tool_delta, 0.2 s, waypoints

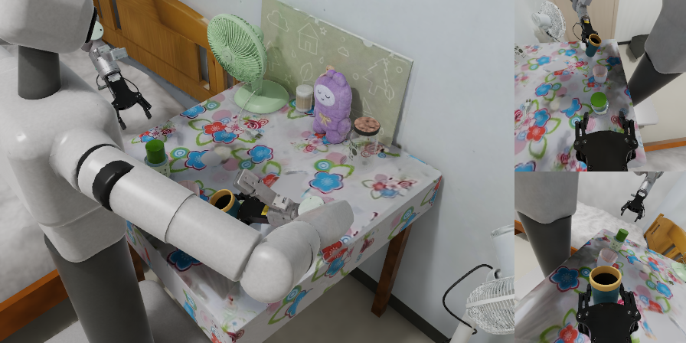R -63 896 842, -76 42 50, 40 -30 87, 62. L -331 825 1111, 48 65 -60, -78 1 -62, 69. Camera 1000, 0 68 74, 100 0 0

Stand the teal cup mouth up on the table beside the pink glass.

R501481501493510514459 L499500500500501500501
